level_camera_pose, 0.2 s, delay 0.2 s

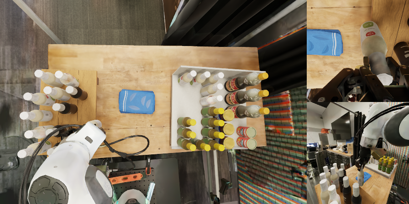R -146 653 -39, -2 96 28, -100 -1 -2, 29. Camera 912, 13 99 9, 99 -14 0
R464663240498596528400499498029

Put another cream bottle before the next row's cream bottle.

R474668255500597526400500500000
